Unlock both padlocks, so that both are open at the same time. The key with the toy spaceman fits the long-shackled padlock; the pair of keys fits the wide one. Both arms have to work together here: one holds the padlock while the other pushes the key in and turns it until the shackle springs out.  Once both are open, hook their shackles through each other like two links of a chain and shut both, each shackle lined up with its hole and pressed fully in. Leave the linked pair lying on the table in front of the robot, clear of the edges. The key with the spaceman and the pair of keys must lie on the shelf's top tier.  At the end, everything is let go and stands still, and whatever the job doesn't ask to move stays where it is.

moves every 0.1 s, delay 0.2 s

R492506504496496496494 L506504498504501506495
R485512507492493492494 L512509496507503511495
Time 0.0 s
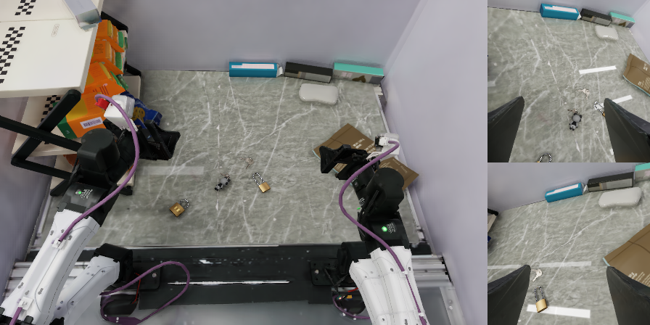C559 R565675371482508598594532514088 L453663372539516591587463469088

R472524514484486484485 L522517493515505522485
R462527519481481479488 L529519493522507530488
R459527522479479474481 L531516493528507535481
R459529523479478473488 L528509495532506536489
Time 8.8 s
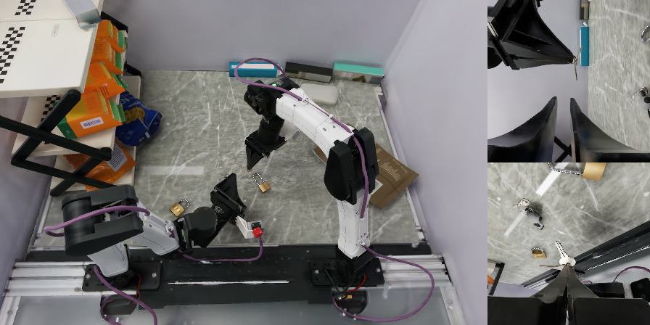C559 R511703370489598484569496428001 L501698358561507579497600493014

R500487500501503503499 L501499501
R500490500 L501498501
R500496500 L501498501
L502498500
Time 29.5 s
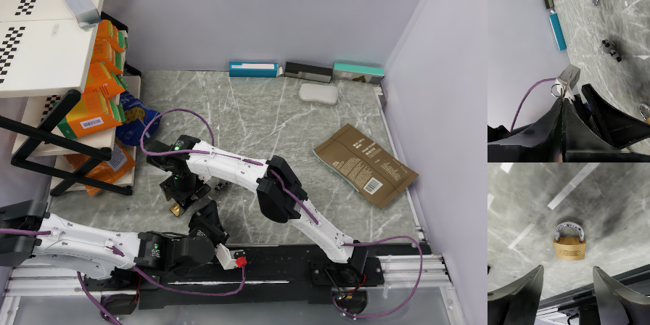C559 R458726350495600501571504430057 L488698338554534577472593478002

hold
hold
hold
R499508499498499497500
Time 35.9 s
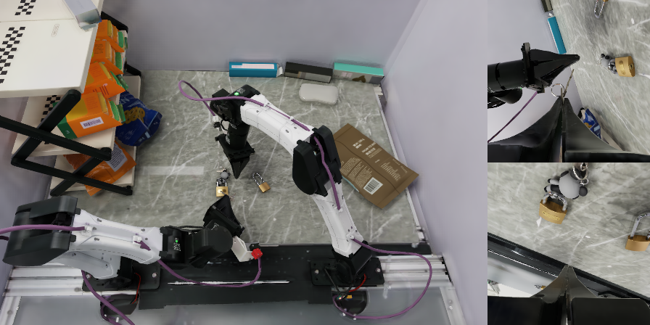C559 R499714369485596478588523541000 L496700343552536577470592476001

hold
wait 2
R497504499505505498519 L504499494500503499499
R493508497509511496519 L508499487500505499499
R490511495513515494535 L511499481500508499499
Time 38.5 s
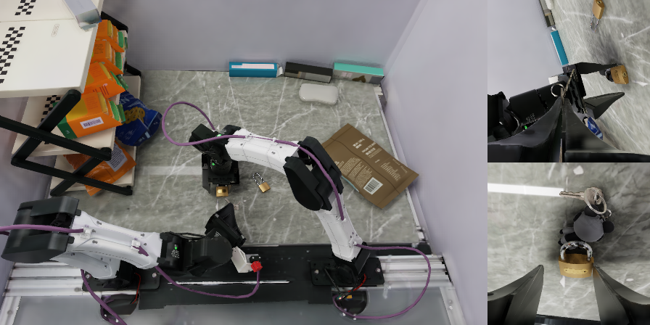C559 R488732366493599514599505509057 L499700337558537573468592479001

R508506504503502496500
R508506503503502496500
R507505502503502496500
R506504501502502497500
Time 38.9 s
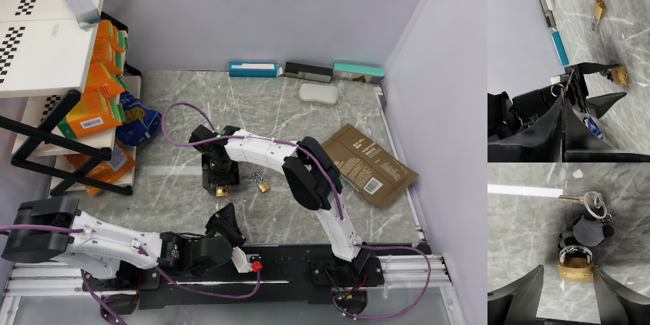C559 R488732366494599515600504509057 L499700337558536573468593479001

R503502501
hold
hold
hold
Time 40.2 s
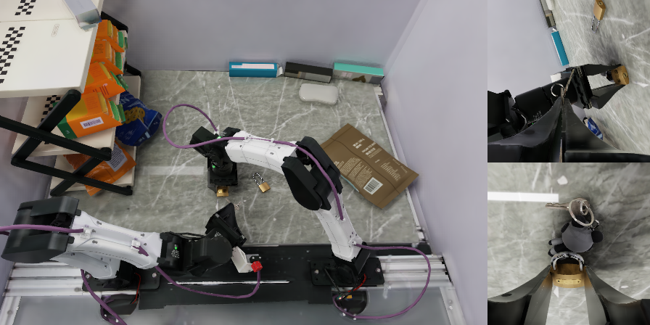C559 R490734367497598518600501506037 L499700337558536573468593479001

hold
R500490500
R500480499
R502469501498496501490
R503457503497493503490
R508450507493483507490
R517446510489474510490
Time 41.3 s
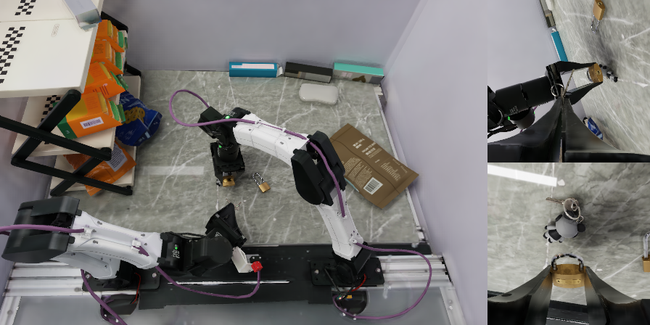C559 R495721373490599505596508526037 L500700338558536573468592479001

R513465496487468512490 L514493523500497497499
R515471497486469511490 L515492523500497496499
R514479497486474509490 L513492519500499496499
R514485493487478507490 L511493515501499496499
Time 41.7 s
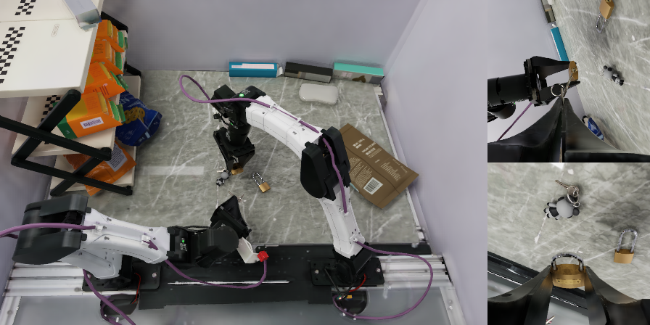C559 R499710376480598493584521550037 L502699345555536576470593477001

R510489489489484505490 L507495508
R505489488492489505490 L505496504
R502490490494493504490 L503496502
R500492493495496504490 L502496502
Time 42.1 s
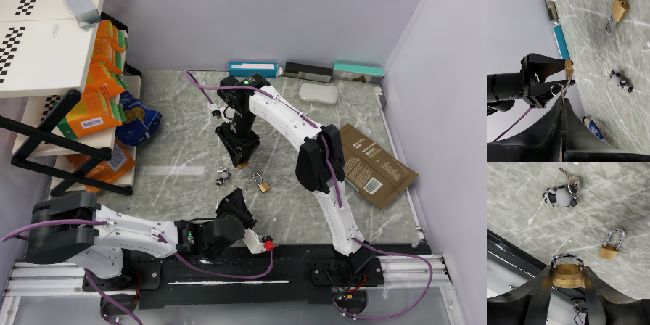C559 R502709377479596483575527560037 L505698348554534577473593477001

R499492494496497504490 L502497501
R498493495496498504490 L501497501
R499494496497498504490 L501498501
R499496498498499503490
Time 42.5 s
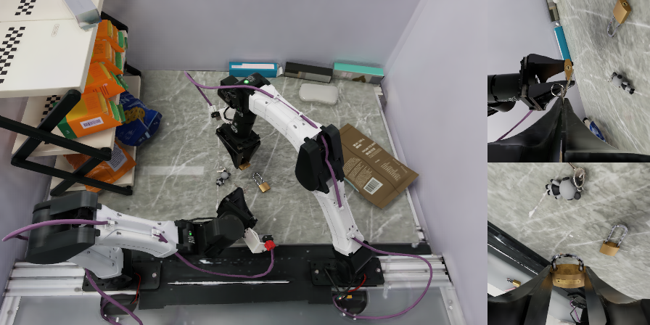C559 R502708375479596480573529562037 L505698348555534576473594478001

hold
hold
hold
hold
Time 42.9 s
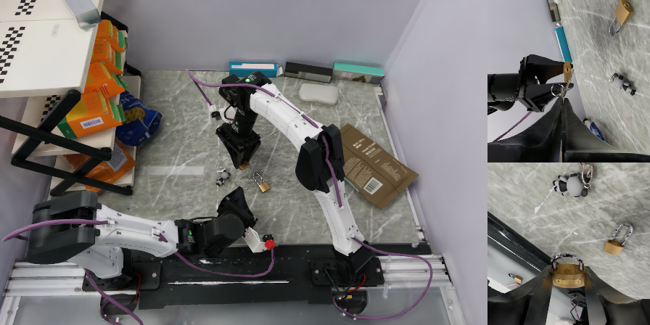C559 R502707375476595477571533562037 L505697349555533576474594478001

hold
L510505508498504500499
L518510515498507499499
L524513519497509498499
L520511512498509498499
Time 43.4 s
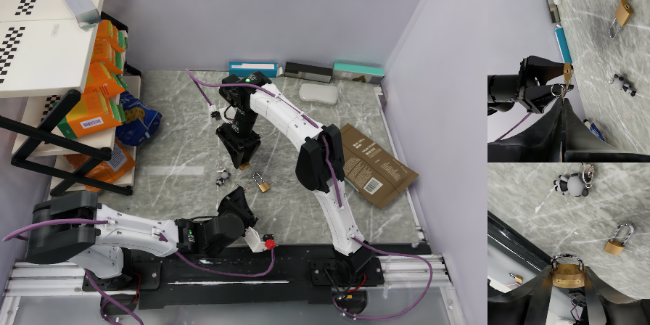C559 R502707375476594477571533562037 L507698351556534575474594477001

L520506508498509498499
L519501506499508497499
L518502508499507497499
L514505507499506498499
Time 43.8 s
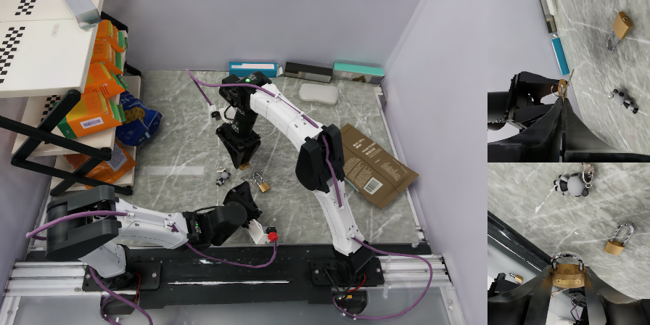C559 R502707375476594477571533562037 L511701356561535571473593477001

L512506505499505499499
L509503503500504499499
L508502504500503498499
L506502505
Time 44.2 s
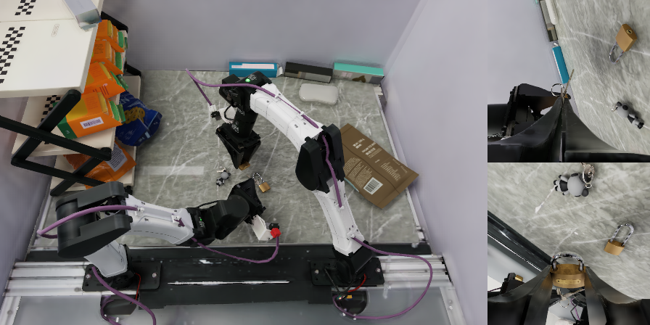C559 R502707375476594477571533562037 L514703358563535569473593477001

L506503507
L506503506
L505502503
L503501501
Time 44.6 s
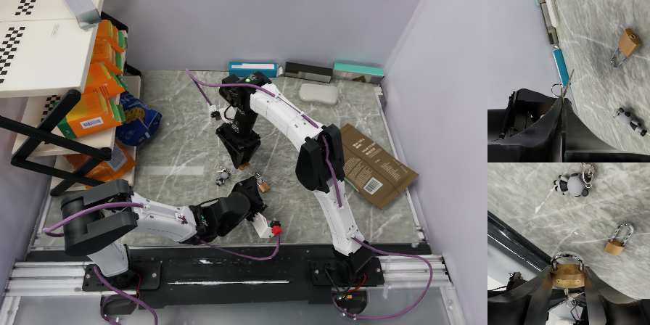C559 R502707375476594477571533562037 L515704360564535568474594477001

L502501499
L502501499
L502501499
L501501499
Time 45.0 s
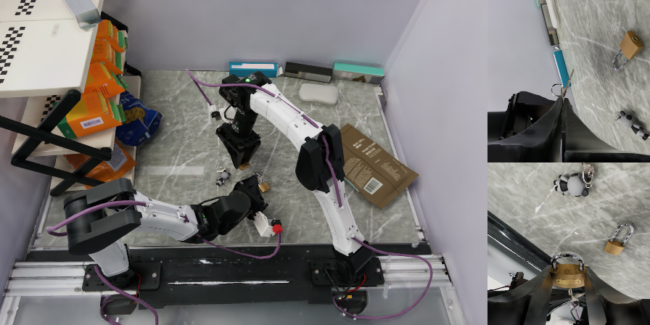C559 R502707375476594477571533562037 L516704361565534568474594477001

L501501499
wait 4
R501500500500498500490 L499502501498499499499
R501500500501496501490 L498503502495497496499
R501500501501496501490 L496503505496497496499
R501500501501496501490 L494502507496496497499
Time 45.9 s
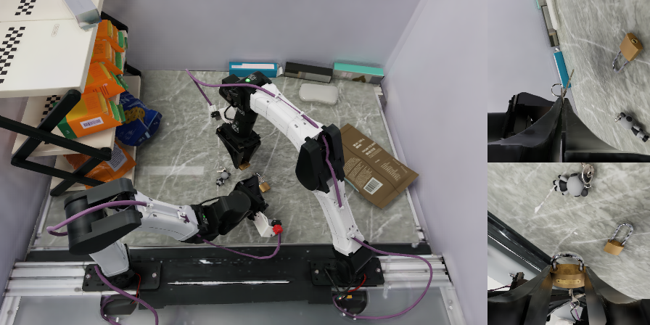C559 R502707375476595477571533562037 L516704361565534567475594477001

L493502508497496498499
L494502507498496498499
L494501507498497499499
L494501507499497499499
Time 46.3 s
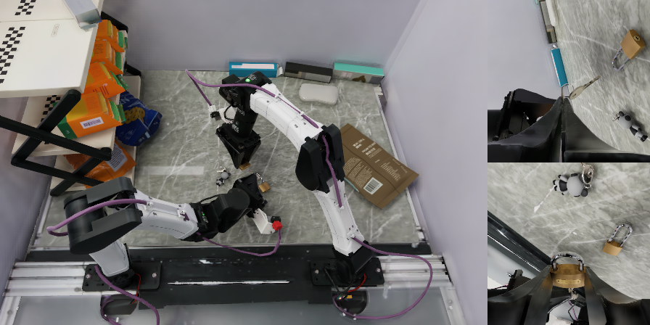C559 R502707375476595477570533564037 L515704363564534569477594475001

L495501506500498500499
L496500504501499501499
L497500503501500503499
L497500503502500504499
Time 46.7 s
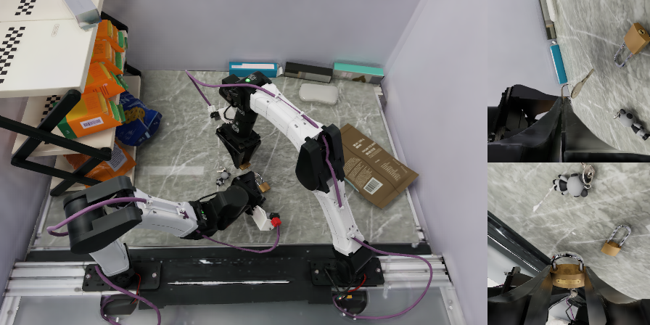C559 R502707375476595477569533565037 L514704365563534570478594474001

L497500503503500504499
L497499503503500504499
L496500503501499502499
L495501504499498500499
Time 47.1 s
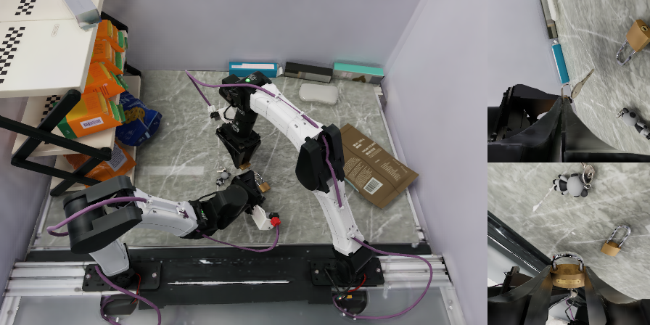C559 R502707375476595477569533565037 L513704365562534570475594476001

L495501504
L496500504
L497500502
L497500501
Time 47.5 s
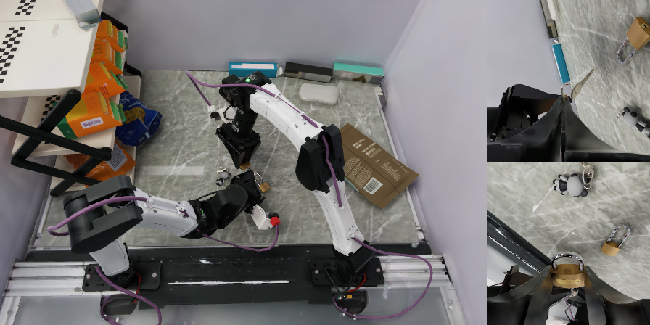C559 R502707375477595478569532565037 L513704366562534570475594476001

L498500501
L497500501
L498500501
L498500501
L498500501
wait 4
L499501500502500503499
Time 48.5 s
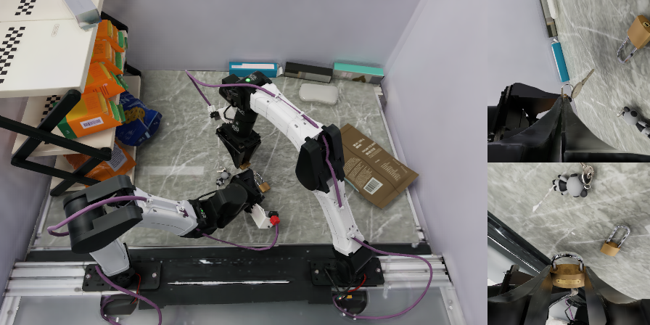C559 R502707375477595478569532565037 L513704366562534571476594476001

L499501500504501505499
L497501502505501505500
L495501504505500506500
L493501506505500505500
L493501506505500504500
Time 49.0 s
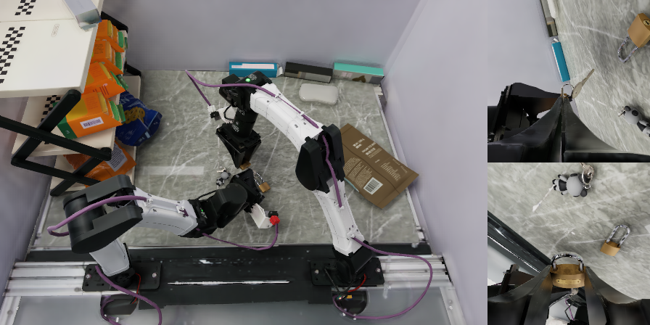C559 R502707375477595478569532565037 L512704367561535571474594477001

L494501505504500504500
L495501503503501503500
L495501503502501502500
R499501499500501499490 L495501502501501501500
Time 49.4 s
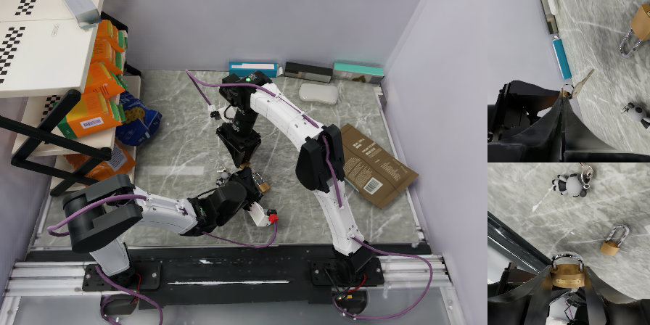C559 R502706376476595478569532565037 L511704368560535572473594477001

R499501498 L496501501499502501500
R500501497504500494490 L496501500495502504500
R501501498507501490490 L496500500491502507500
R503501499511501486490 L497500500487502512500
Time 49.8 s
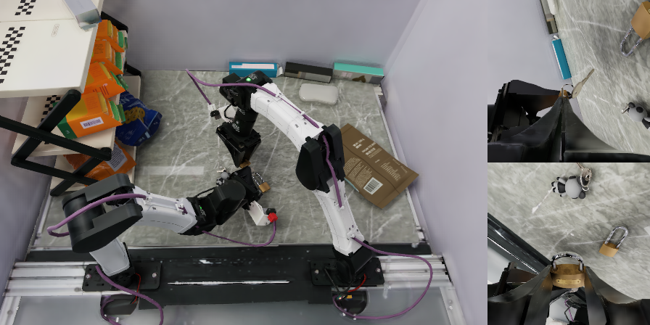C559 R502706376476595479569532565037 L511704368561536571472593477001

R503500500515500483490 L499500499486502514500
R503499501517500482490 L498499500485501515500
R502497502517500482490 L498498500486500516500
R502496501513500487490 L497497500491500511500
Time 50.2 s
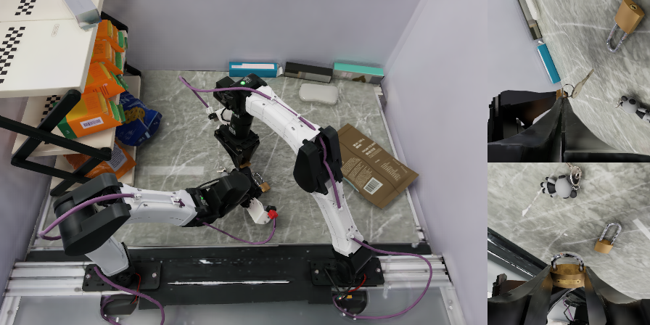C559 R503708376489599488572516567037 L511705368556553563460584464001

R502496501509501491490 L498497500495500507500
R503500501505501494490 L499500500499501503500
R503500501503501496490
R504500501503500496490
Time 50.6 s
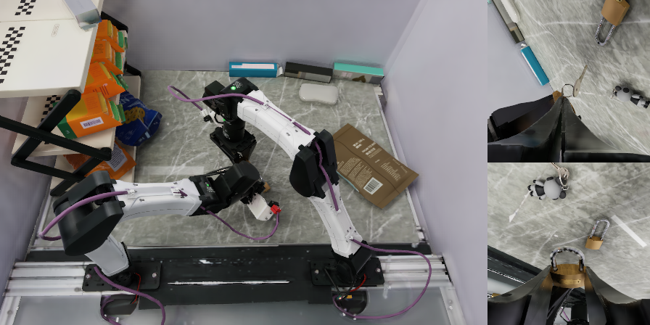C559 R502707376497600497573504568037 L510704368551563559454577457001

R503500501503500496490
R503500500502500497490
R503500501
R503499500
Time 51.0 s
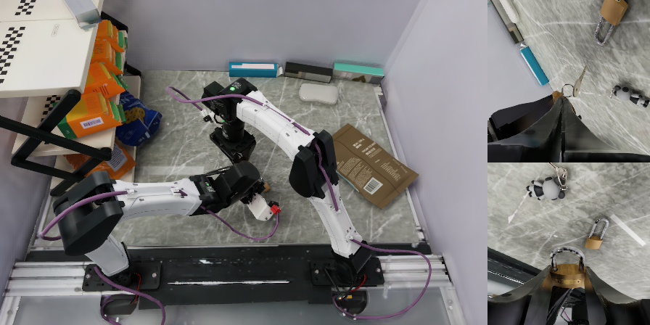C559 R502707376499600499573502568037 L510704368551563559454577457001

R502500500
R502500500
R502500500
hold
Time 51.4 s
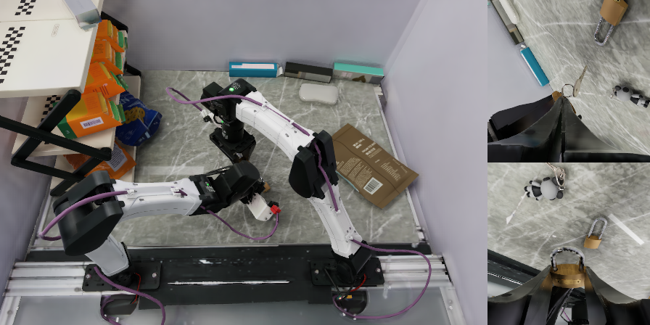C559 R502707376499600500573501568037 L510704368551563558453577457001

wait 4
R501500500495500505490 L500500500505500494500
R501500500490500510490 L500500500510500489500
R499500498485499516490 L501500499514500483500
R497499496481499521490 L500499498516500479500
R496498495482499520490 L500498496513501480500
R495497495485498518490 L500496495510502481500
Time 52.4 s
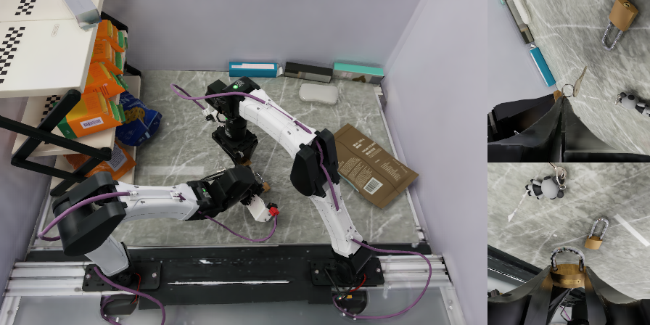C559 R503707376491599491573512567037 L511705369559551563462586466001

R496497496490498513490 L501496494505500485500
R497498497493498509490 L503498494502499489500
R497499498496498506490 L505499493501498493500
R497499498496498505490 L505499492502497495500
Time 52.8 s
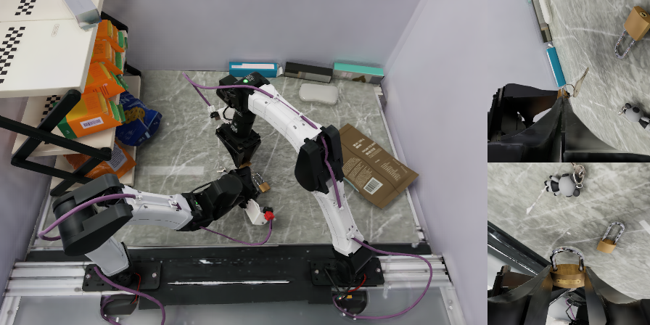C559 R503707376480596481571527565037 L511704368565539566473592473001

R496499498497499505490 L505500491502499497500
R495499499497499505490 L505500490502502497500
R495500500498500505490 L506499489499504495500
R495500500499500504490 L507499486498505494500
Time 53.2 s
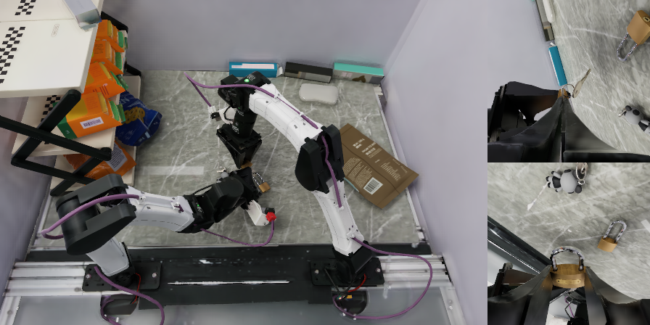C559 R504707375480596479570529565037 L511704368564537567474593473001

R495501501499500503490 L510499484497504494500
R495501501 L511499483497502494500
R495500501 L511498483497501494500
R496501501 L513499482498502495500
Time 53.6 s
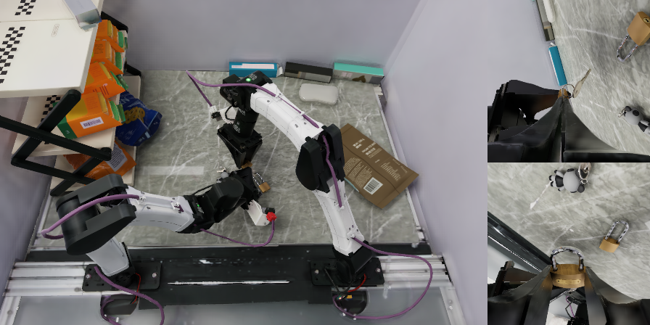C559 R503706375478595477569532565037 L512704367564537568475593473001

R496501502 L514499482498502496500
R497501502 L514500483499502497500
R498501502 L514500485500501498500
R499501503 L512501488
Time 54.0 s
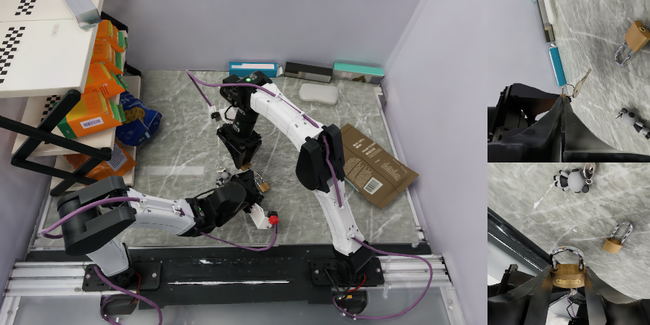C559 R503706374477594476569534564037 L514703364565536567477593473001

R500501503 L509501491
R500501502 L506502492
L506502492498502498500
R501499502 L507502492498502498500
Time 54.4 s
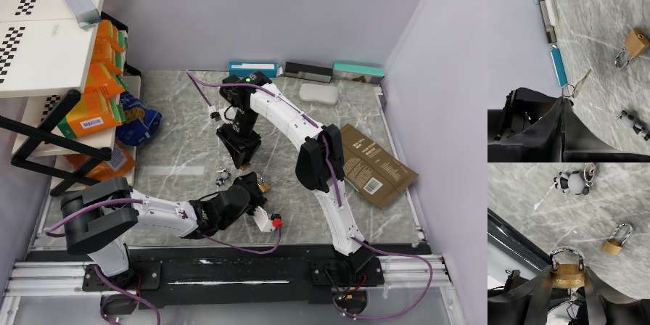C559 R503707375477594476569534564037 L515703363564535568476594474001

R501499502 L507502491498502498500
R501499502 L507502492498502498500
L505502494
R502501500 L502501498
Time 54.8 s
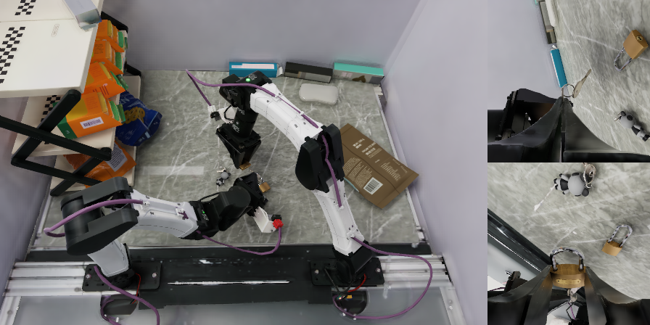C559 R502706375476594477569533564037 L516703362565535567477594473001

R502501500
R502501499
R502501499
hold
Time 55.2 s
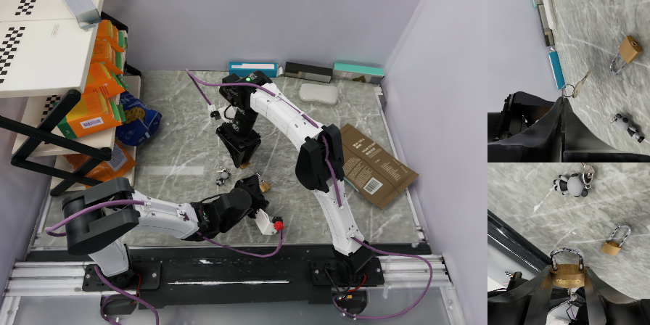C559 R502706375476594477569533564037 L516704361565536567477593472001

hold
hold
hold
hold
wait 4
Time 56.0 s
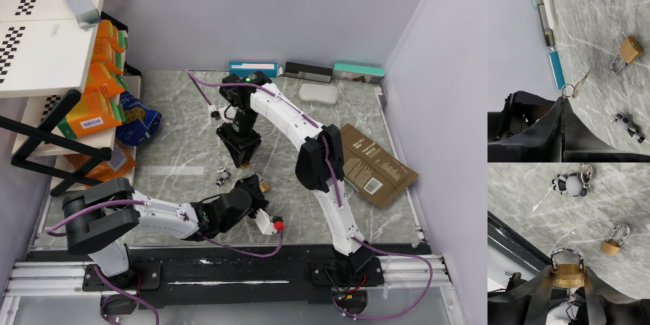C559 R503707375477595477569532564037 L516704361565535567478593472001

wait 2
L493495492
L487491484
L471480473497498494500
L456474464493496491500
L445474475486492483500
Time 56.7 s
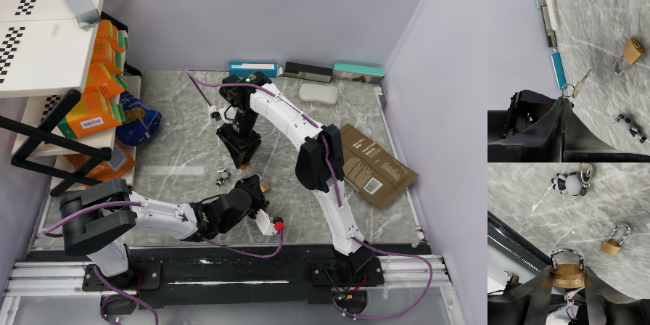C559 R503707375477595477569532564037 L516699358568532566481595474001

L444475491480488477500
L447483507474486474500
L451493515471486473500
L456497517469487472500
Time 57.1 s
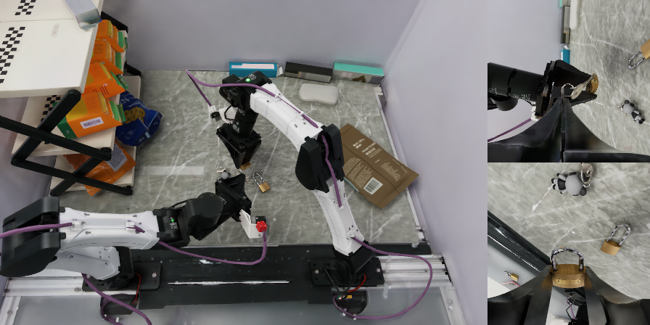C559 R503707375477595477569532564037 L502680353570518569512593464001

L462495515468489470500
L465489514469490468500
L466480515469491465500
R496503497501500499490 L473477511474493469500
